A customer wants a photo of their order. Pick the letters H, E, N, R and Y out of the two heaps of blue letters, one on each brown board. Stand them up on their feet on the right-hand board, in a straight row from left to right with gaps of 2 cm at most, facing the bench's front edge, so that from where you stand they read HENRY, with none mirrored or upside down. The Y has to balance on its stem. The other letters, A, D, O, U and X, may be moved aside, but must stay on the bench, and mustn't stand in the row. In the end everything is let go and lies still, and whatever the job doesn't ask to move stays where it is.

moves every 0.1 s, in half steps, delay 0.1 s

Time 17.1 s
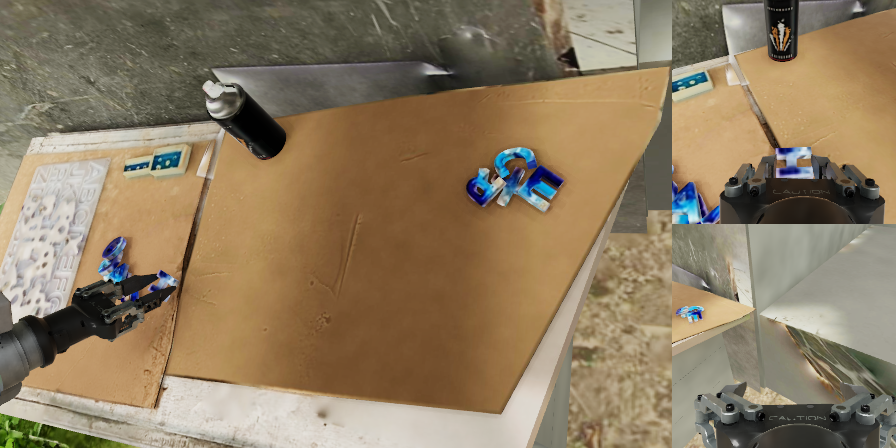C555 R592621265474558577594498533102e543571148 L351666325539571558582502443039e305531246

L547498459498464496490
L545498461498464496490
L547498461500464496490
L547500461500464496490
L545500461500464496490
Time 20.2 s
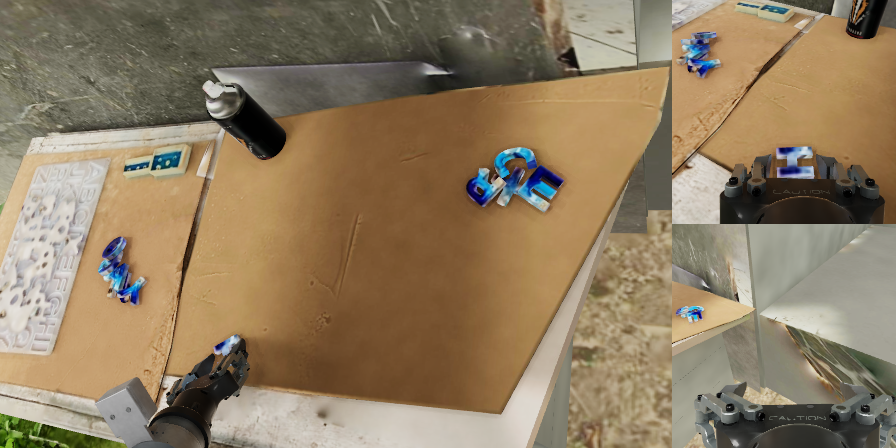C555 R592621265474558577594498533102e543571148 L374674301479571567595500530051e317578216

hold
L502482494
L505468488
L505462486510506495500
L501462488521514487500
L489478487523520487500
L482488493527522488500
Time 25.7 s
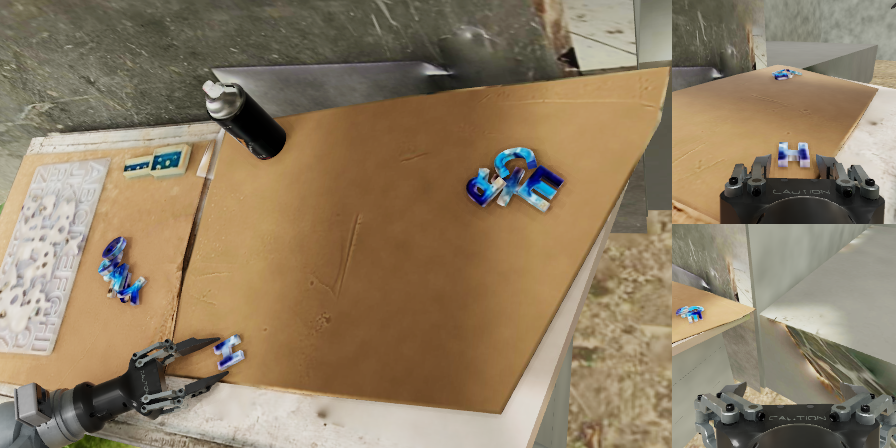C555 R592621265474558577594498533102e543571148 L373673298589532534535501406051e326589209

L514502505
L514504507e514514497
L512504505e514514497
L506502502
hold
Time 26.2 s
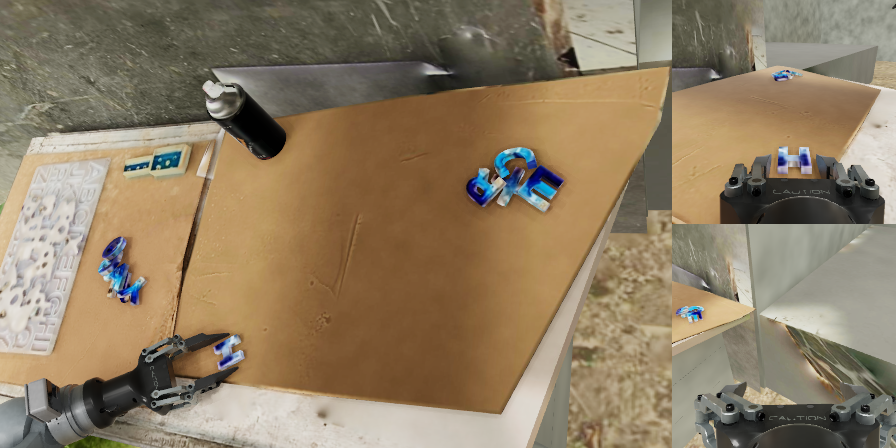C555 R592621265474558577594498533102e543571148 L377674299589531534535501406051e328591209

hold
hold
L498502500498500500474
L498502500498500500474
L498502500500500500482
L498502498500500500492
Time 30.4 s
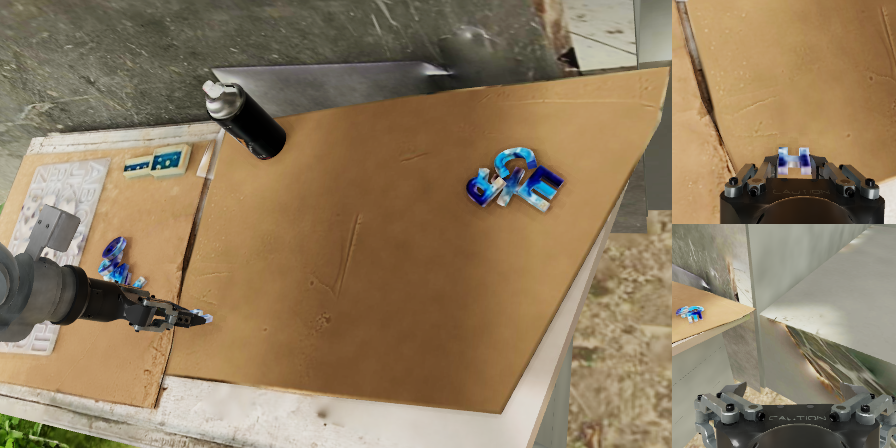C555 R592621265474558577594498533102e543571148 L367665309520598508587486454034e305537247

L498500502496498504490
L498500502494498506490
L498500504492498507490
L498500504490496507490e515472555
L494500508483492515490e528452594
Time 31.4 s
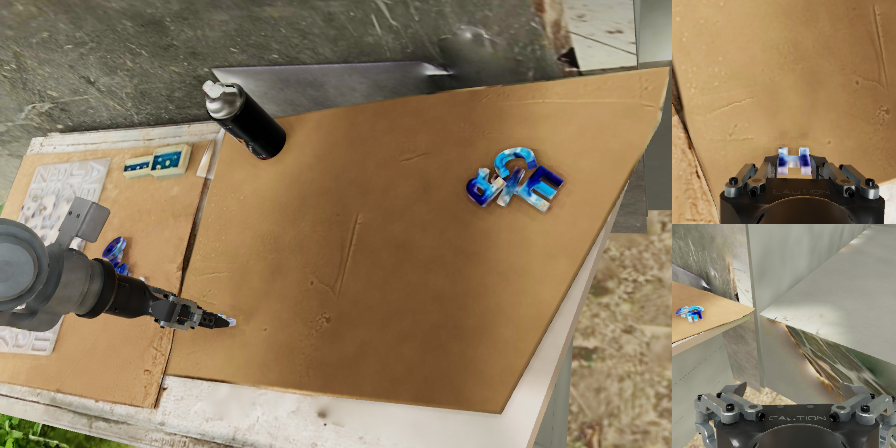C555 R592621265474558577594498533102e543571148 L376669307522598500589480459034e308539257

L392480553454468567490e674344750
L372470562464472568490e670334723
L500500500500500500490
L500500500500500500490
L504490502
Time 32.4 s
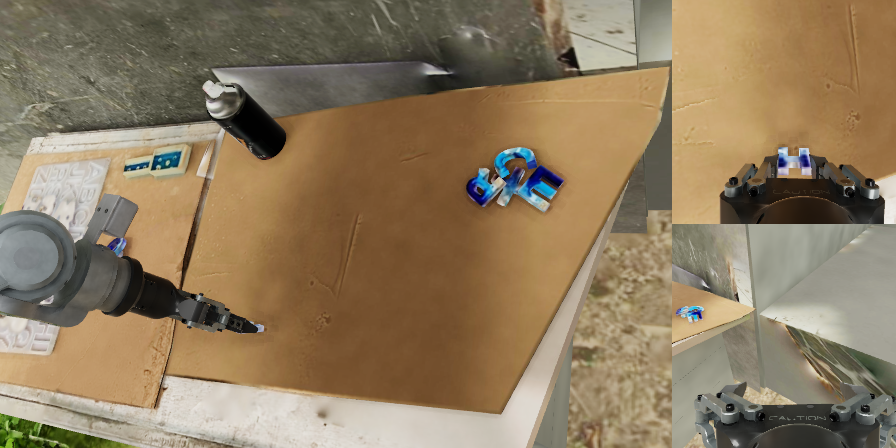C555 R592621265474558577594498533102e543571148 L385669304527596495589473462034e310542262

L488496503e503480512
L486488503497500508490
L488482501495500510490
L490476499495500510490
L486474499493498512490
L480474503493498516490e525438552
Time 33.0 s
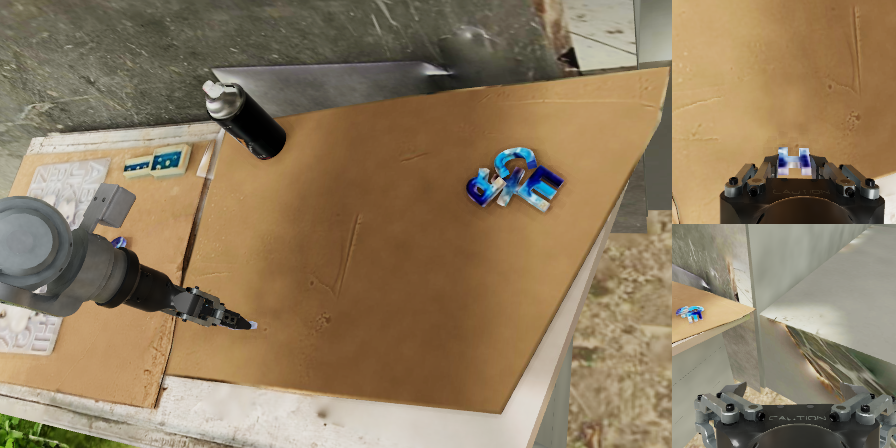C555 R592621265474558577594498533102e543571148 L384666305522597492591477465034e312536266

L472474506491498517490e532430558
L453476519491494521490
L436476528490492525490
L423486537490490529490
L419496539490490529490
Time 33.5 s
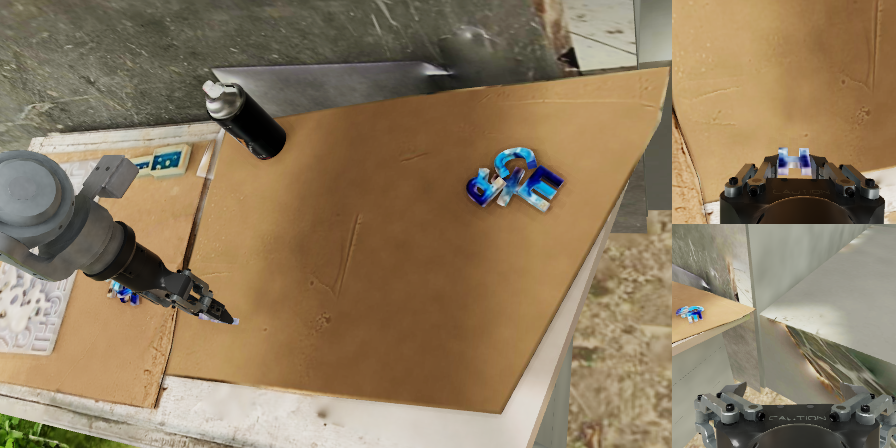C555 R592621265474558577594498533102e543571148 L380661306509598482595486470034e322523281

L421498537492492526490e578436563
L440492534499494516490
L444496532501494516490
L448502529499492516490e558468536
L450500531501494516490e566464540
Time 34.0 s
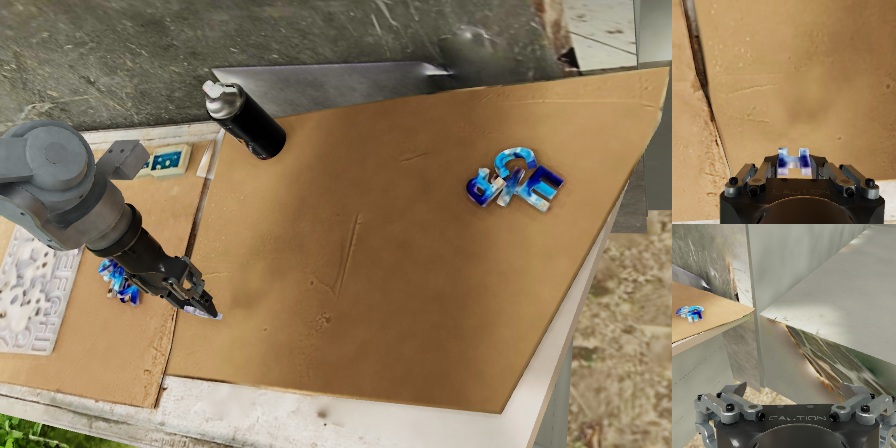C555 R592621265474558577594498533102e543571148 L372663309497596473597496475034e337516295

L446494533503496516490
L448492531501496514490
L450490531501496512490e543474519
L452488533503494512490e549470519
L450486535505496514490
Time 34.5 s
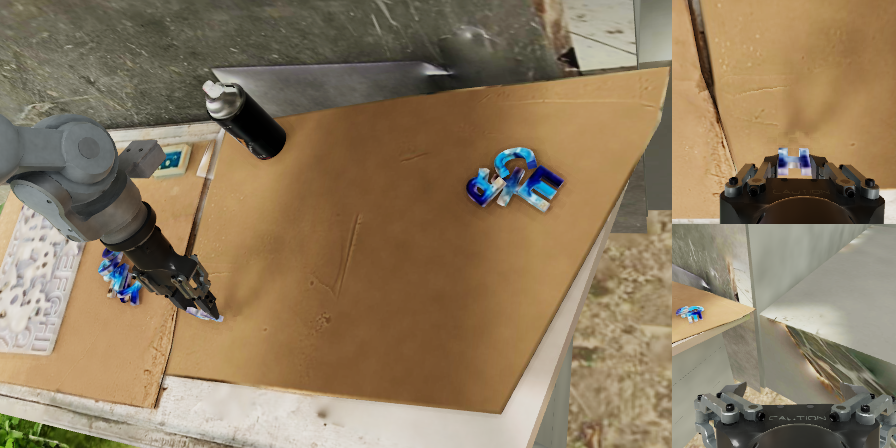C555 R592621265474558577594498533102e543571148 L369667310492595468597501477034e349515303

L450486535505496514490
L454482533505496510490
L456478533507496508490e516470499
L458478531507496508490e514470499
L458476531507498508490
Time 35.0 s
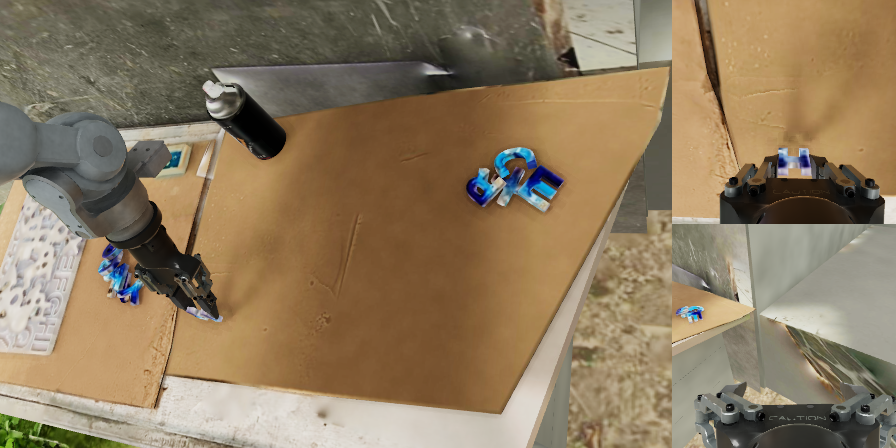C555 R592621265474558577594498533102e543571148 L368669310489594467597504478034e354515306

L460474532508498506490
L460474532508498506490
L473484520506498504490
L483492511
L492494505
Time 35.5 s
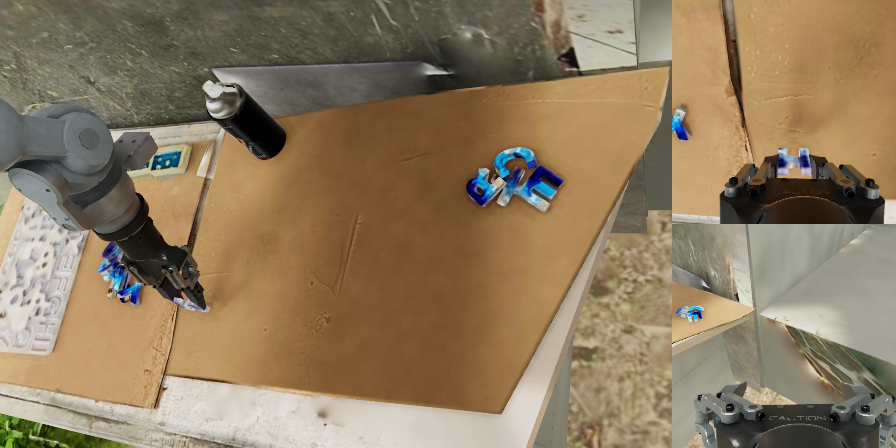C555 R592621265474558577594498533102e543571148 L364666314487594470597507479034e355512305

L496496502
L498498502
hold
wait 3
L501510512
L505516520
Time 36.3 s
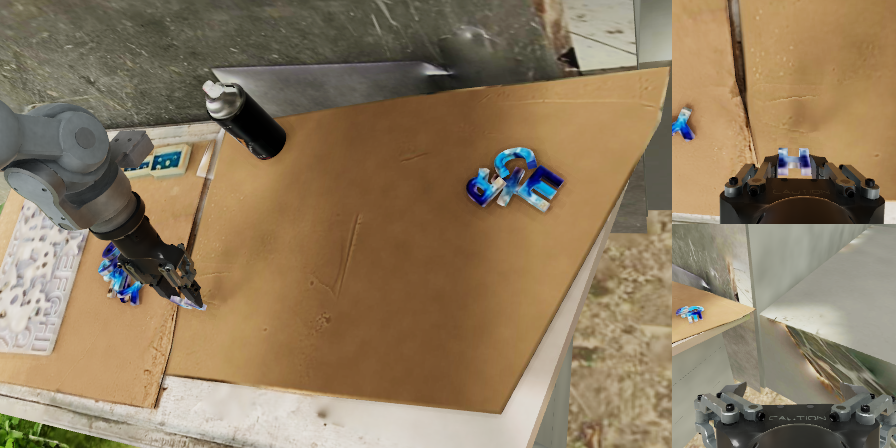C555 R592621265474558577594498533102e543571148 L363666314487595470598507479034e355512305

L507516522
L509512521e537508518
L507510514e541504517
L501510512
L499510510
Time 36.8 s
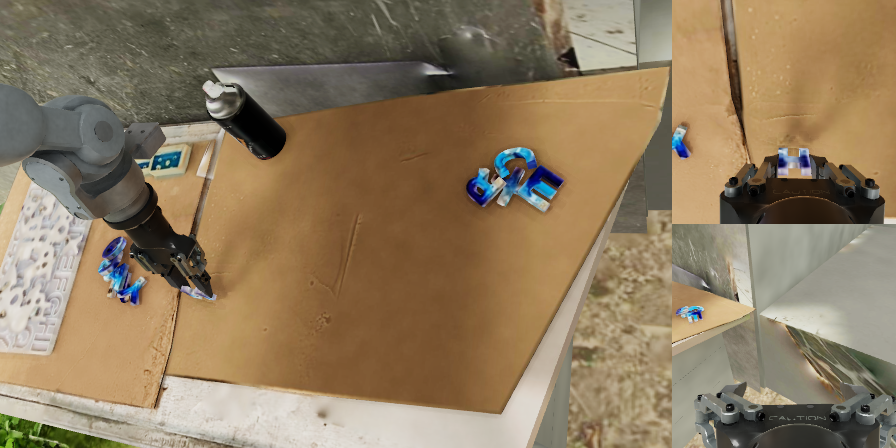C555 R592621265474558577594498533102e543571148 L364669319487595470597507479034e361514308

L502506506
L504506504e525504510
L506512500e529506512
L500510500
L498504500
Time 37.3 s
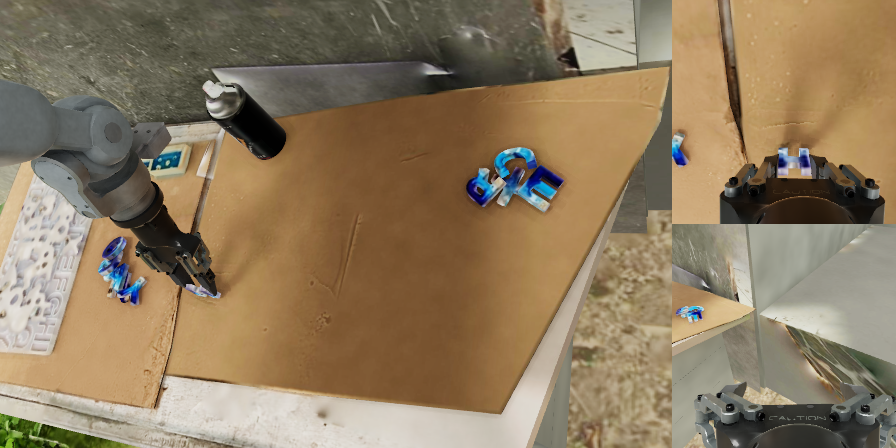C555 R592621265474558577594498533102e543571148 L364671320487595470597507479034e365516310

hold
hold
hold
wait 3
L500502498498498500514
L500500498498500500510
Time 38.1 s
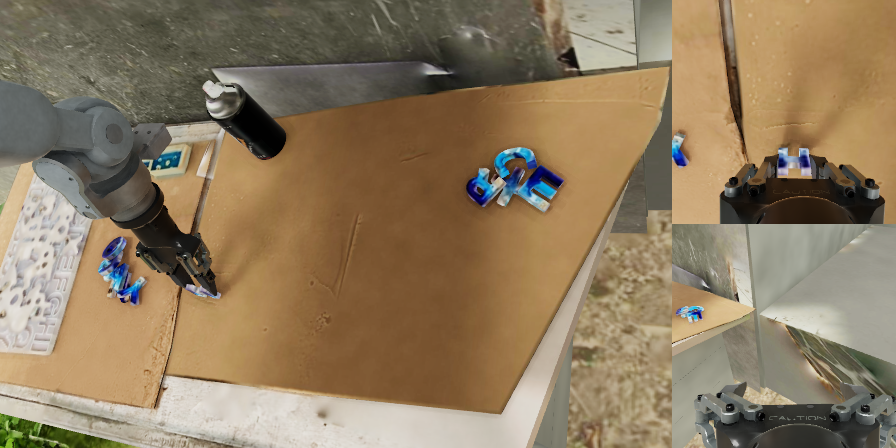C555 R592621265474558577594498533102e543571148 L364672320487595470598507479035e365516310

L500500500500500500507
hold
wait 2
L502482502
L502466500
L530442500506506496500
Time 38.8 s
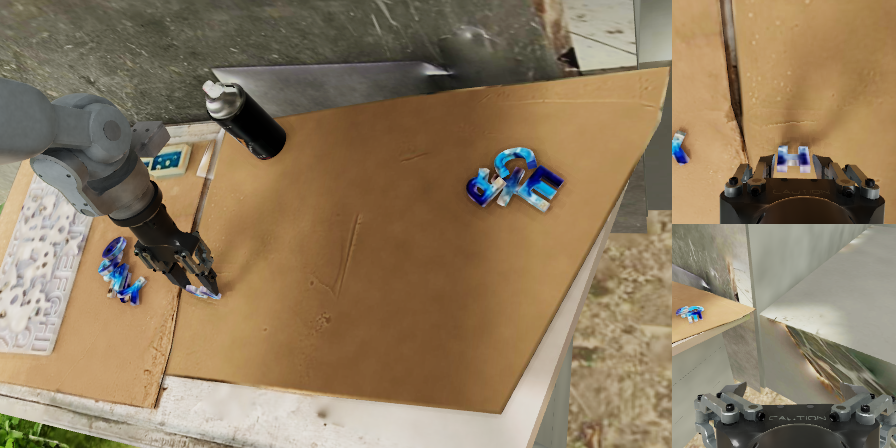C555 R592621265474558577594498533102e543571148 L365669320487595470598507479043e365514310

L558428496512512495500
L576450497514514495500
L577480491510514495500
L575492491510514495500
L552494497508508497500
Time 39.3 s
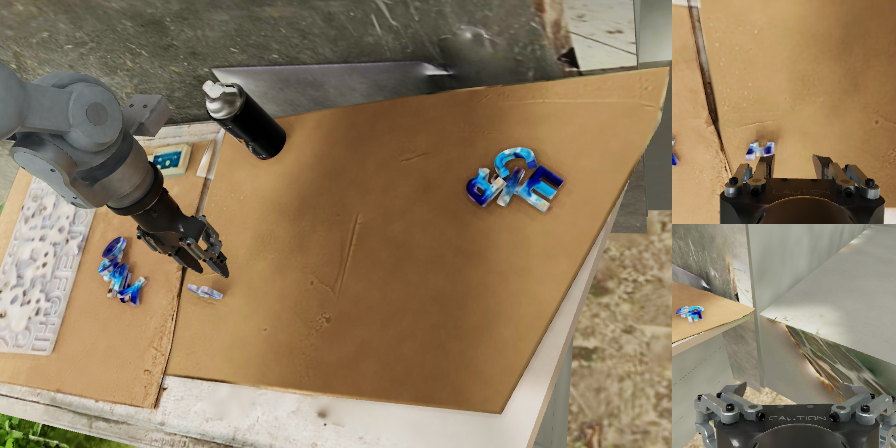C555 R592621265474558577594498533102e543571148 L379658321488598483595507471043e368501307

L552496495506508496500
L562498502510510495500
L578496501512514493500
L552496497508508497500e494504500
L552498497508508497500e488512501
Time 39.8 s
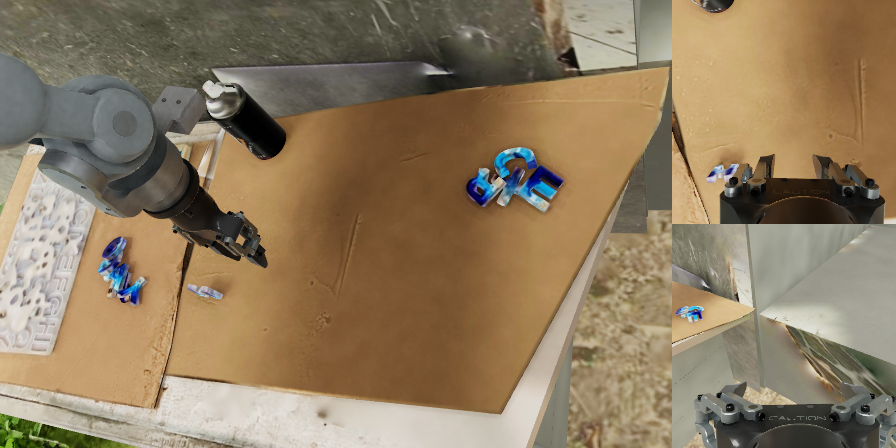C555 R592621265474558577594498533102e543571148 L394657322490599493593506463043e373499307

L564500500510510495500
L578500497510514495500
L552500497508510497500e494518506
L550500495508508497500e482526507
L564502498510508495500
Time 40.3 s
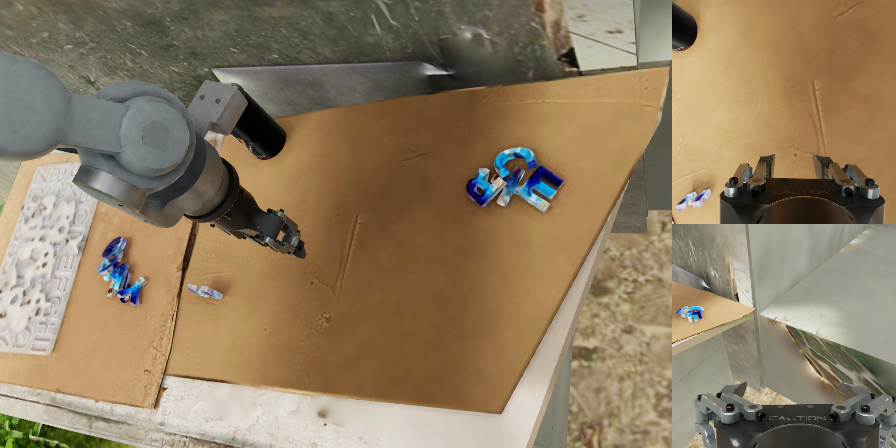C555 R592621265474558577594498533102e543571148 L409656323493600503589508456043e373502308

L580500499512514495500
L552500497508510497500e499526508
L552502497506510496500e489534509
L562502500510510495500
L580500503512512495500
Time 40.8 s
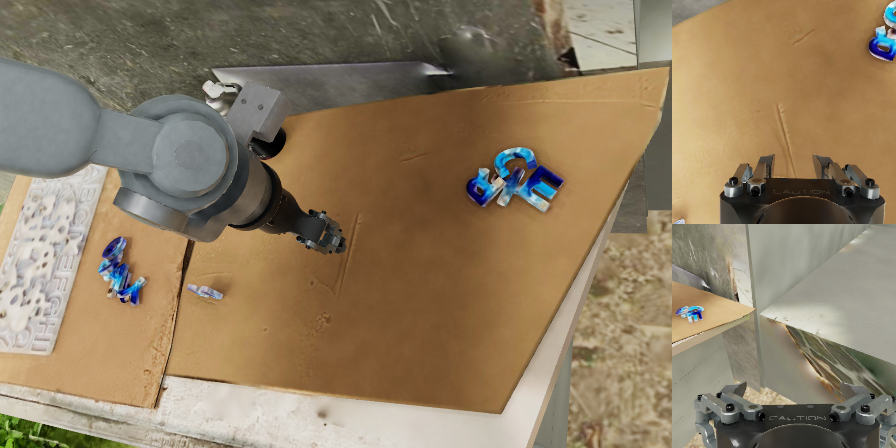C555 R592621265474558577594498533102e543571148 L424657324497599513586509449043e374508310

L552500497508508497500
L552502499508508497500e499536510
L562502502510510497500e501546512
L578502499510512493500
L554498503510508495500
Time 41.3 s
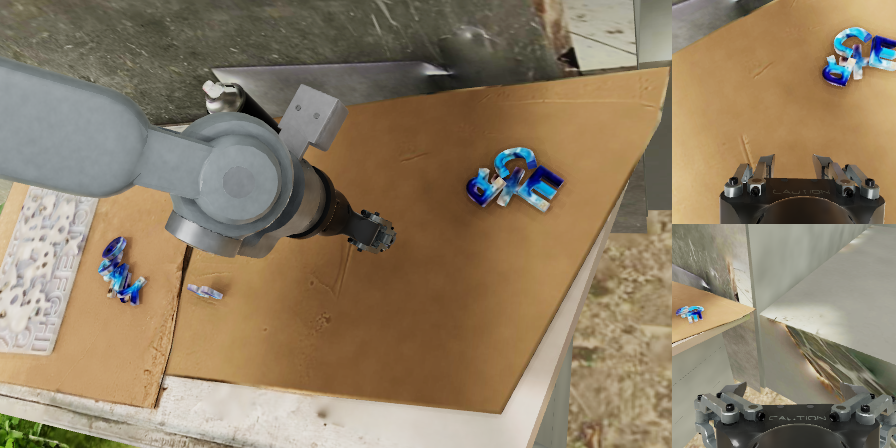C555 R592621265474558577594498533102e543571148 L440657324502597523581512443043e380515313

L550502501508508497500
L564502504510510497500e517542509
L578502503514512495500e519554509
L552502501508508497500
L552502499508508497500
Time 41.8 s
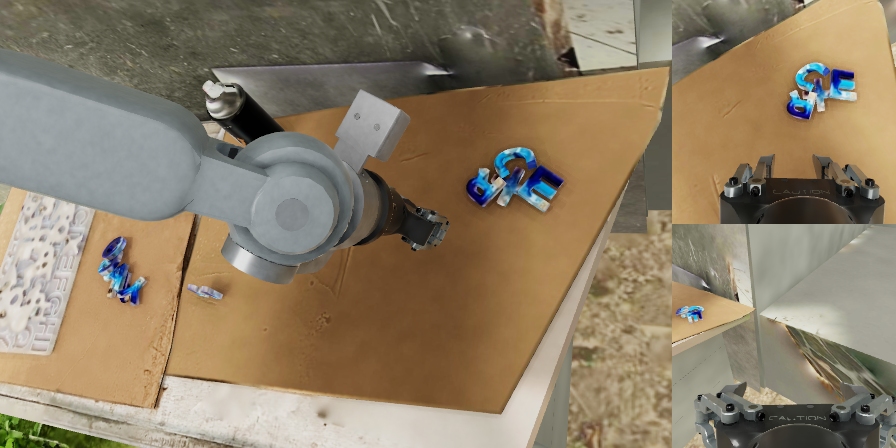C555 R592621265474558577594498533102e543571148 L455657325508594532576515437043e387522315

L564502506512510495500e522544503
L572506501510512495500e518556503
L550506501506508496500
L540510507508506497500
L534516508508506497500e504548500
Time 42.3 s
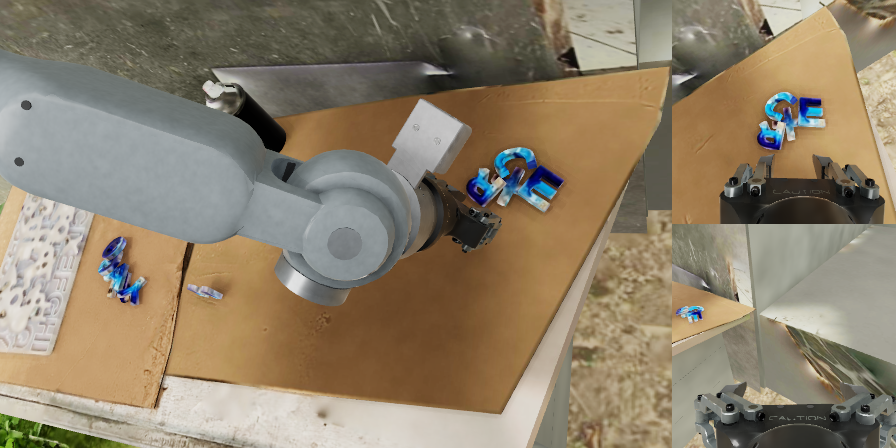C555 R592621265474558577594498533102e543571148 L469658326514591539571518432043e392531316

L528520506506506498500e494554500
L520516505504502498500
L520510507504502498500
L518508503e494534498
L514508503502502498500e484540497
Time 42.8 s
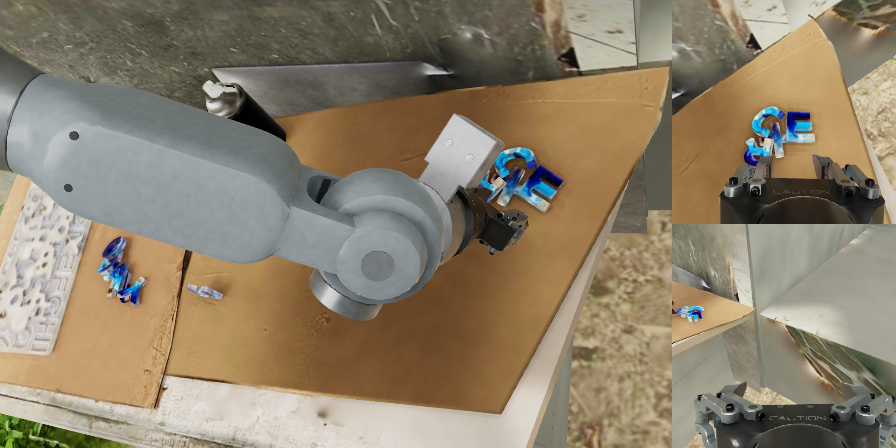C555 R592621265474558577594498533102e543571148 L475661327517589543569521430043e394539315

L510508503502502498500
L510506505
L512506505502502500500
L510506503e488534495
L506504498e482532495
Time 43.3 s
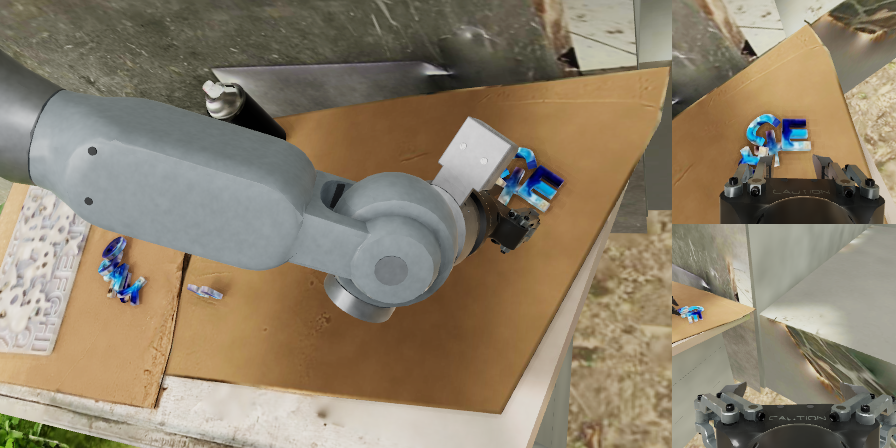C555 R592621265474558577594498533102e543571148 L478663328519587545567522429043e393544315

L500504500
hold
hold
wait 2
L503516508498502498509
L505526514498502496509
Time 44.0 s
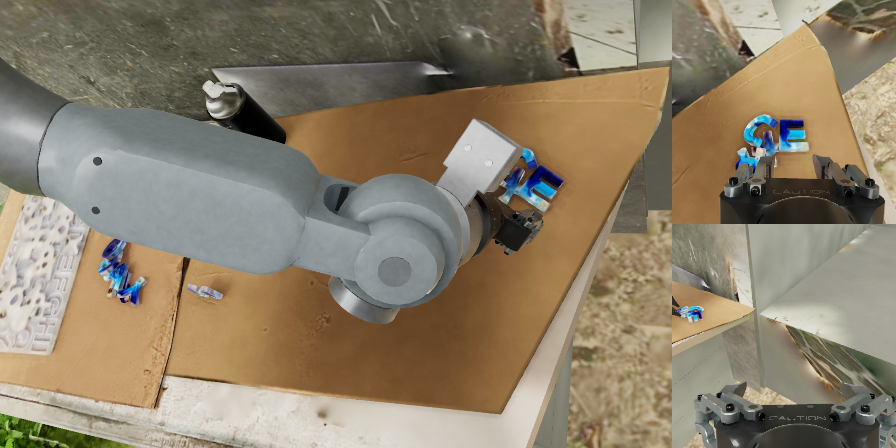C555 R592621265474558577594498533102e543571148 L479664328519588544567521429044e391548314

L499524514498500498506e482530493
L499522510e484534493
L503518510
L505514510
L506512506
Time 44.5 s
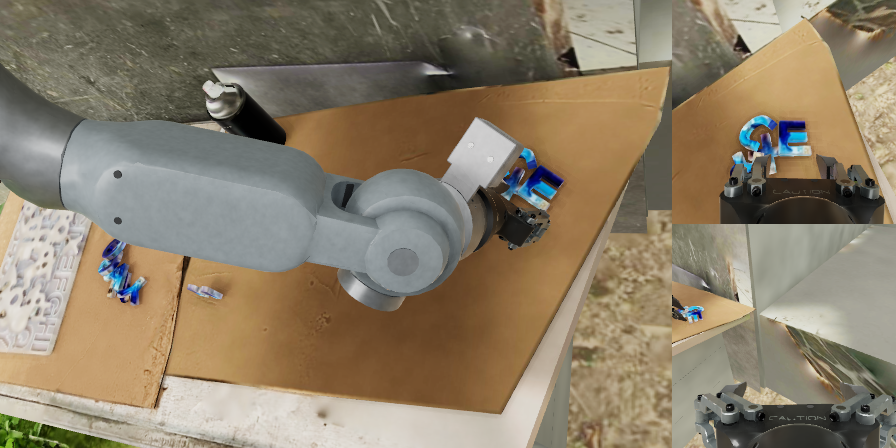C555 R592621265474558577594498533102e543571148 L479669331521588543567519429051e389554313

L504512504e492526494
L504512504e489530491
L502512506
L501508508
L502506502
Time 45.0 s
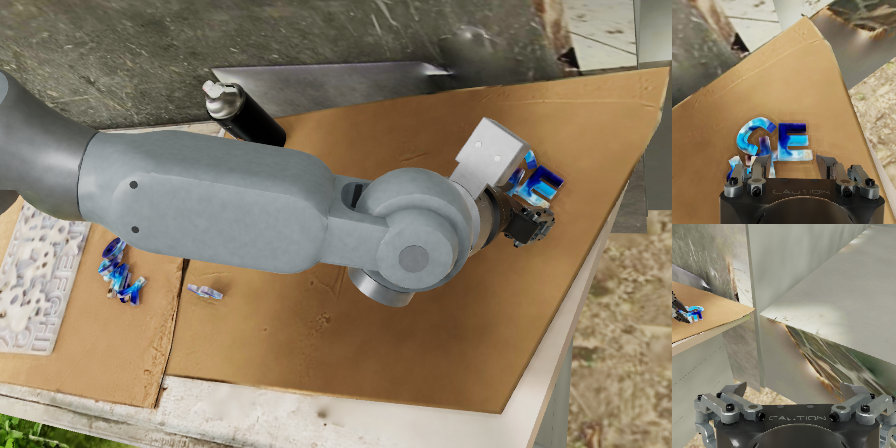C555 R592621265474558577594498533102e543571148 L480672333521588543567519429051e389558312

hold
hold
hold
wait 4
L500500500500500500478
L500500500500500500478
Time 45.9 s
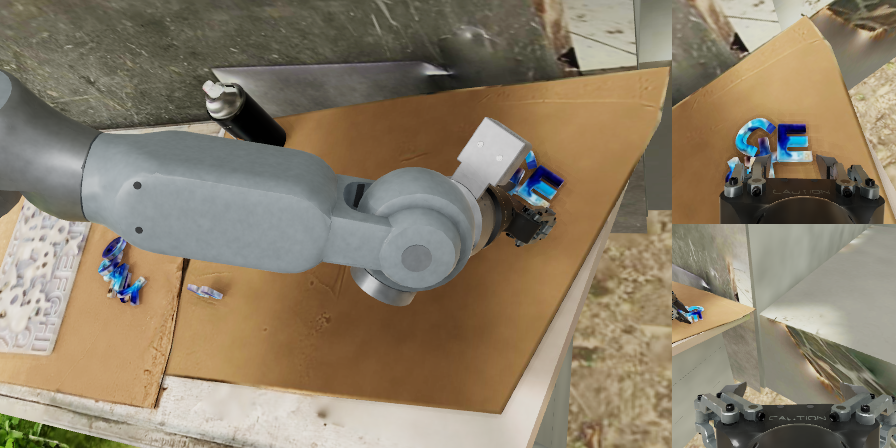C555 R592621265474558577594498533102e543571148 L481673333521588543567519429048e389559312

L500500500500500500485
L500500500500500500492
L500500500500500500492
L500500500500500500492
L502472498
L504446498500502500490
L476452502498512498490
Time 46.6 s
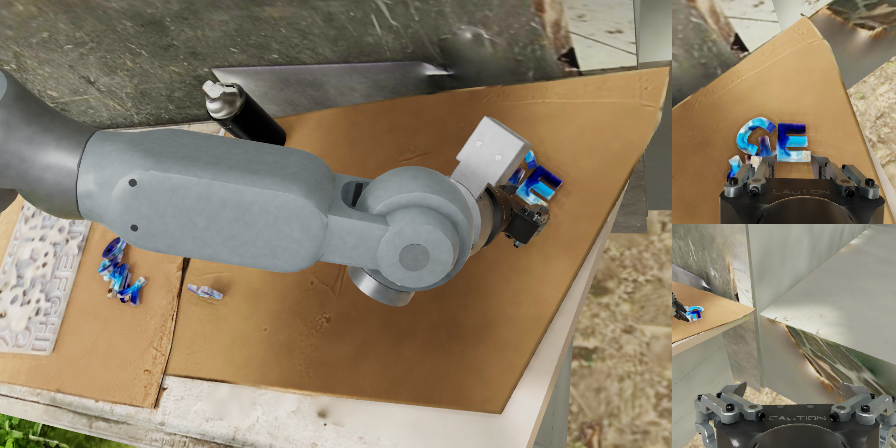C555 R592621265474558577594498533102e543571148 L481670333520588543567519428038e387557312

L444478502496522498490e408474498
L422494503496522500490e402476492
L430496498494522498490
L432496502496524498490
L426500503496522500490
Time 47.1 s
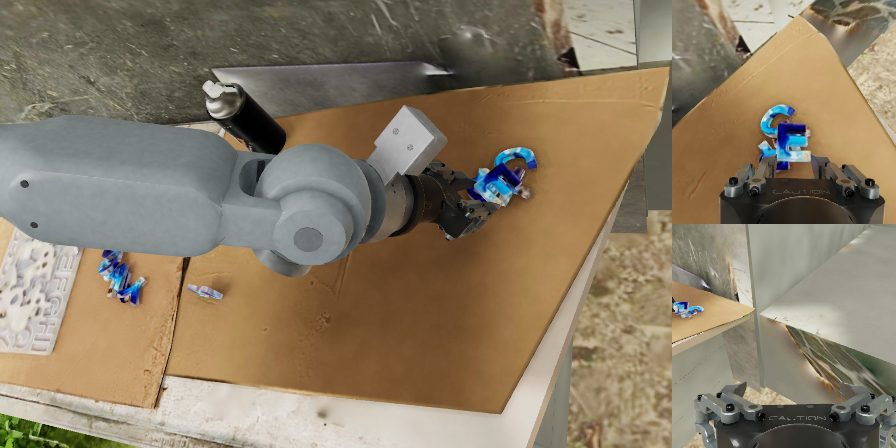C555 R592621265474558577594498533102e543571148 L467665333530589535552515416038e369548311

L426500501496522500490
L426498503496524498490
L426500505496522498490
L425500507498522498490
L427500507498522498490
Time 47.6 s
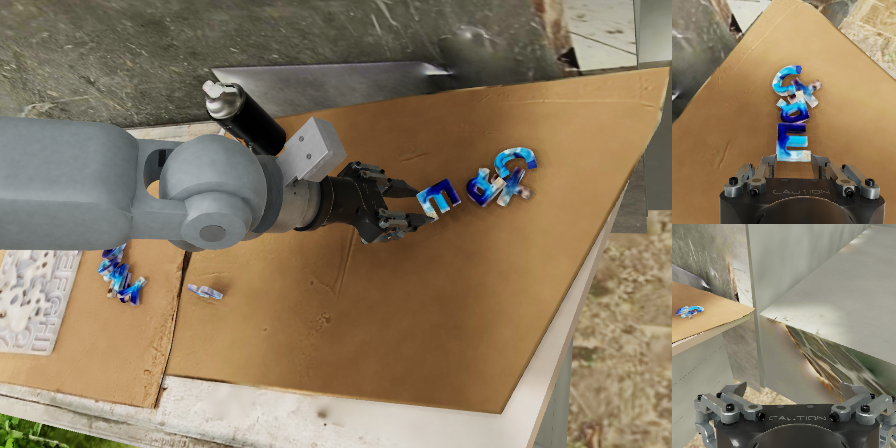C555 R592621265474558577594498533102e543571148 L449665333539589524532511406038e352538306

L423500509496520500490
L425500509496522500490
L425500511498522500490e454488469
L425502513498520500490e454496469
L429500512496520498490
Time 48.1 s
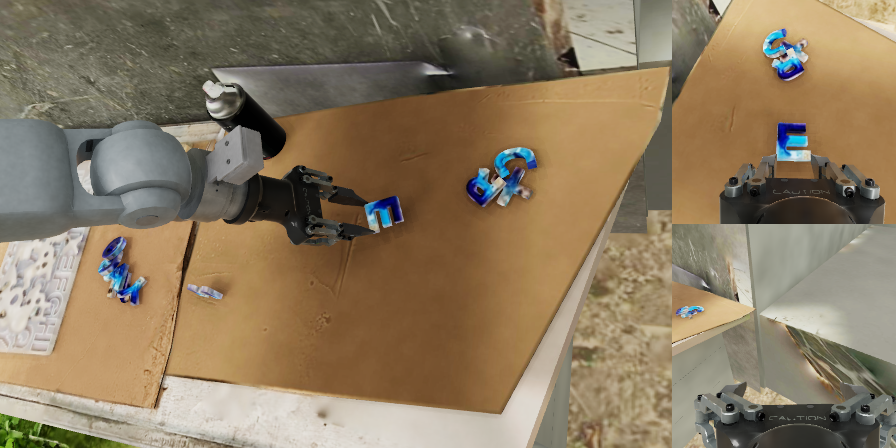C555 R592621265474558577594498533102e543571148 L430666334544589511510508401038e341532300

L427500513498522498490
L423502515498522498490
L423502513498522498490
L423502515498520500490e475508480
L425502513498520500490e477512481
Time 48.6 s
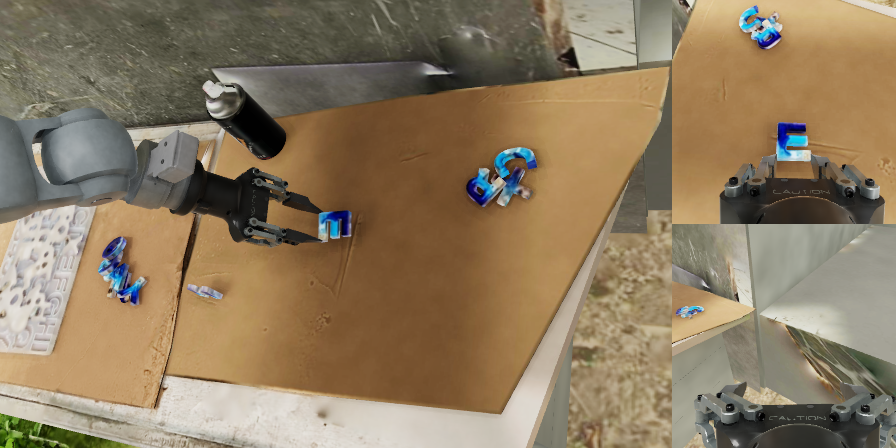C555 R592621265474558577594498533102e543571148 L412666334547588498488504401038e335531296

L429502514498520498490
L431502516498520498490
L435504512498518500490
L449506509498512500490
L469514508500510500490e500520500
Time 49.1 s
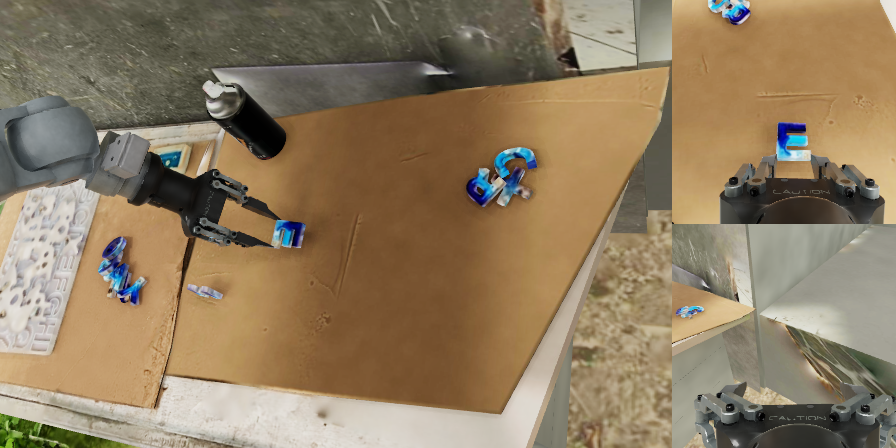C555 R592621265474558577594498533102e543571148 L395667336547587486469501405038e333533294

L478520505500508500490e504524502
L488516507500506498490
L489514509
L492512505500504500490
L492508503
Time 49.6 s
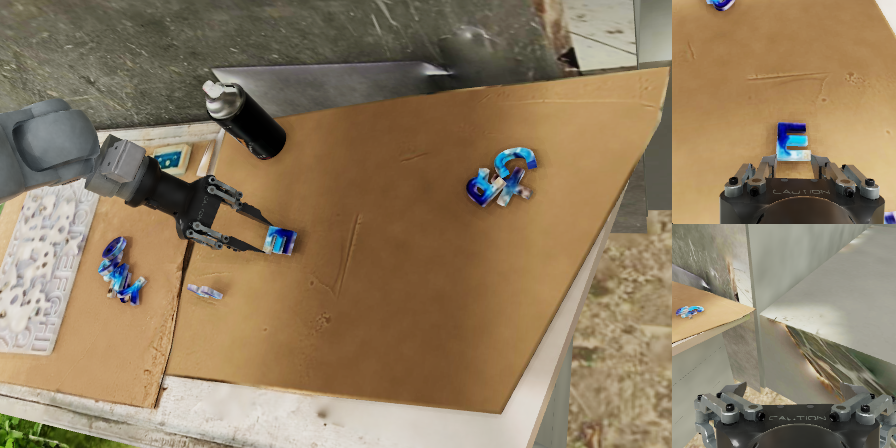C555 R592621265474558577594498533102e543571148 L390671336546587482463501407038e334537295

L494508506500504498490
L494508504500504498490
L494508504500504500490
L498504504
L500502504
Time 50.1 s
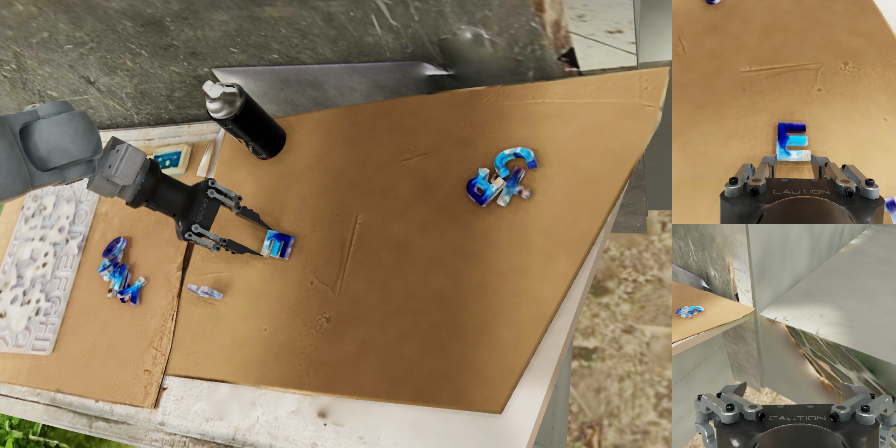C555 R592621265474558577594498533102e543571148 L388674336545587480460500408038e336539296

hold
hold
hold
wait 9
L500502502500500500514
L500502502500500500513
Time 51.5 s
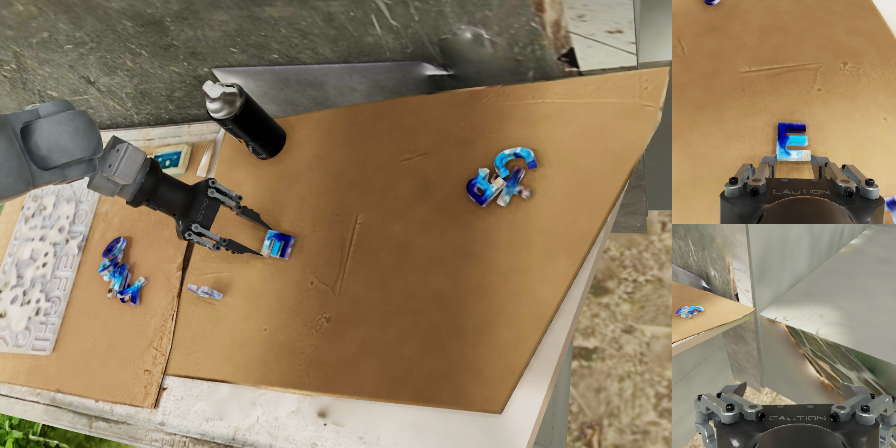C555 R592621265474558577594498533102e543571148 L388674336545587480459500409039e336539296

L502500502500500500510
L502498502
L502498502
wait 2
L498482502
L494466504
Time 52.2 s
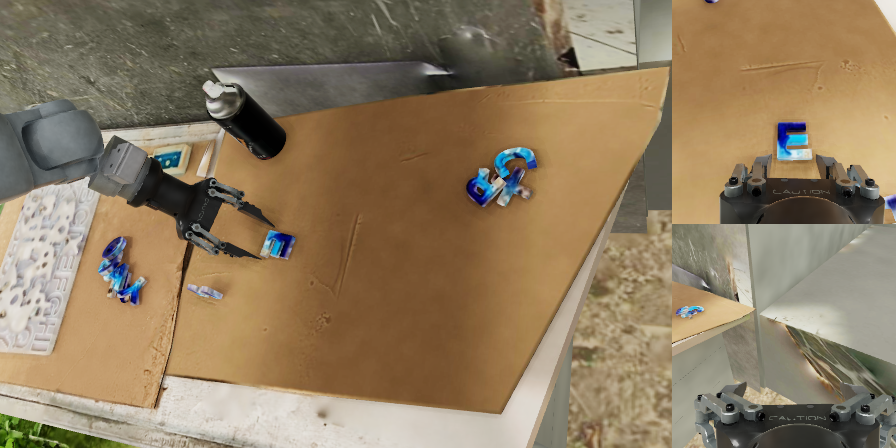C555 R592621265474558577594498533102e543571148 L388674337545587480459500409050e336539296

L492462503505498510500
L492468497511500523500
L509476491512502529500
L517488485514502533500
L519492481514502533500e502480502
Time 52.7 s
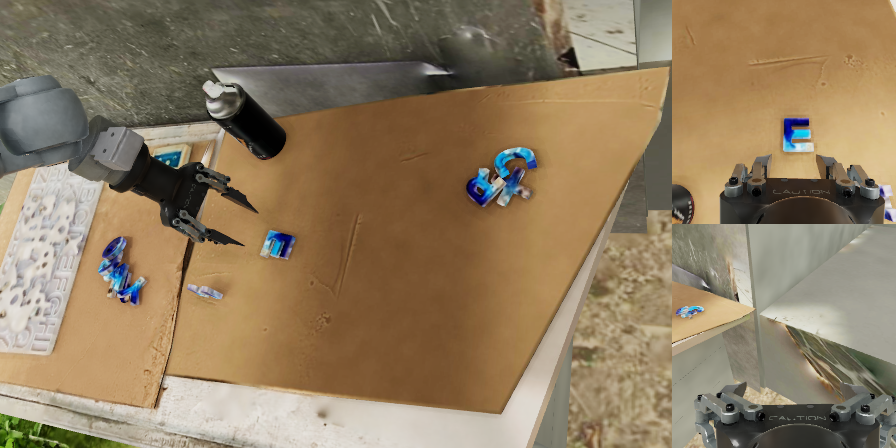C555 R592621265474558577594498533102e543571148 L386666339528595489461501408050e333529294

L521492479512504533500e510488507
L523492483512502531500
L525490488514504531500
L515494491509504519500
L511498489507502516500
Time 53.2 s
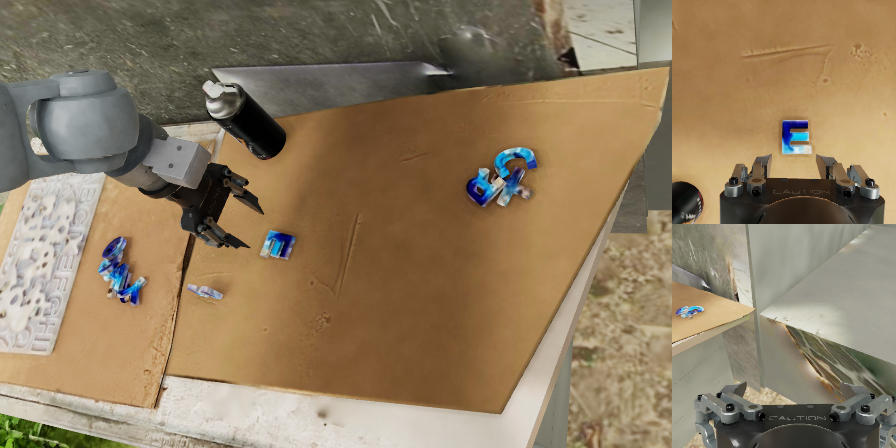C555 R592621265474558577594498533102e543571148 L390664337499600501460500408050e339525298

L500498496510498525500
L513496491509504521500
L510496493509504521500
L506496494510500527500
L513498491509502521500e623444548
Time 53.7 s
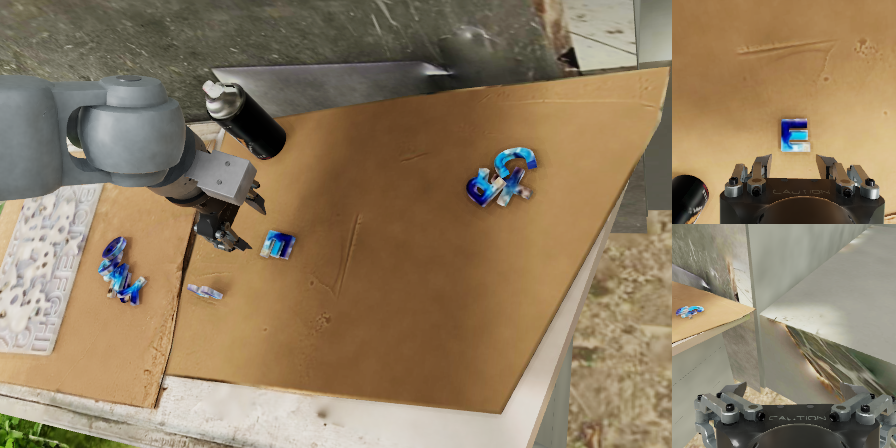C555 R592621265474558577594498533102e543571148 L391663336480597509461500408050e348523304

L500498498503504510500
L488500499
L490502497
hold
hold
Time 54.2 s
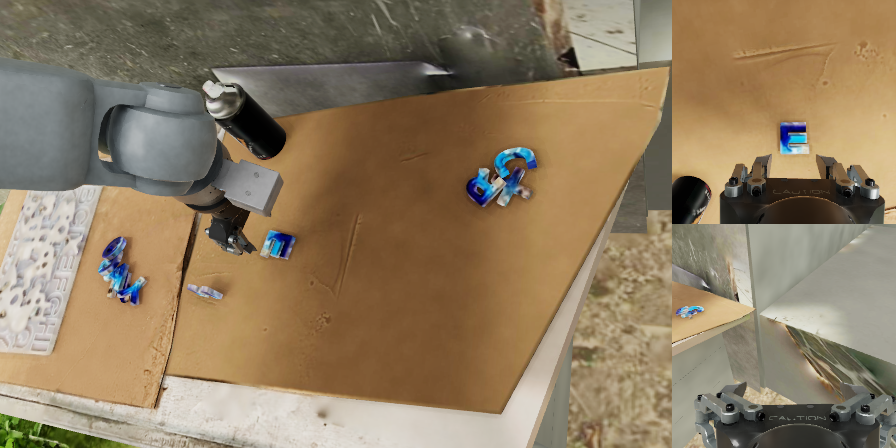C555 R592621265474558577594498533102e543571148 L392663335473596512459500409050e363517310

L500518496
L506534494502498502500
L508538493e537518514
L504520498
L496516504
L496518502e532496508
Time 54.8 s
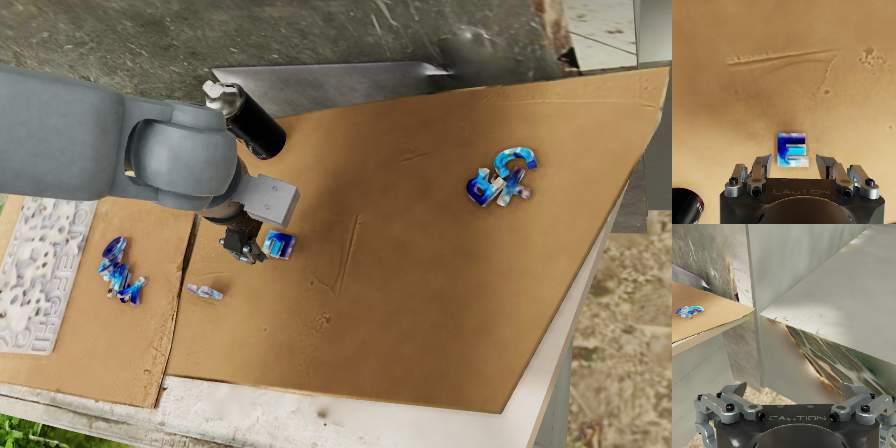C555 R592621265474558577594498533102e543571148 L393669334472595513460500408050e368520312

L494518502e542492509
L494512506
L494512506
L496514502e534496506
L496514502e544492507
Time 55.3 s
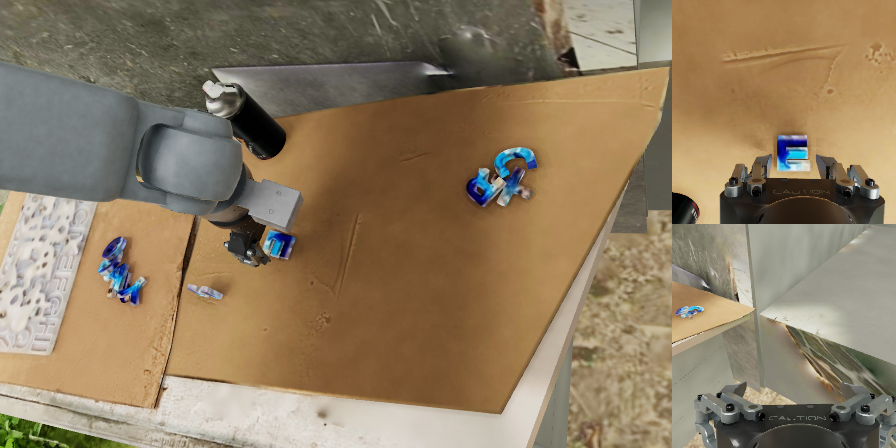C555 R592621265474558577594498533102e543571148 L392673334473595512460500408050e373520313

L496508506
L496506504
Le510498501
Le510496501
hold
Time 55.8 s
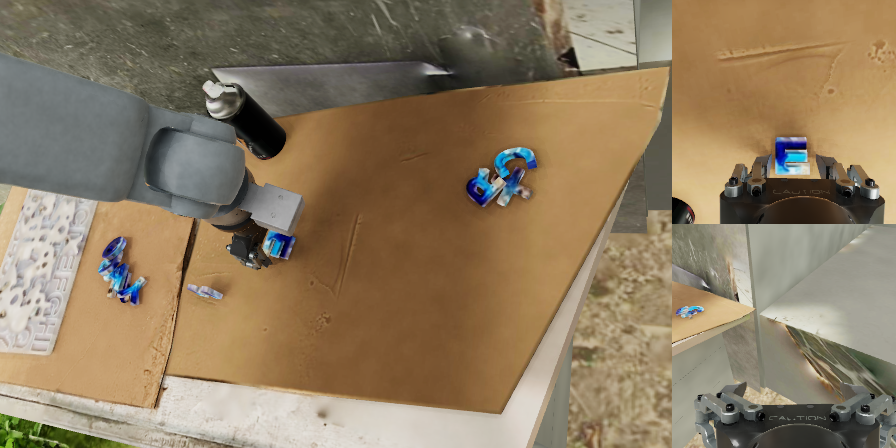C555 R592621265474558577594498533102e543571148 L391674335472595512460500408050e378519314

hold
hold
L502498502500500500478
L502498500500500500478
L500500500500500500485
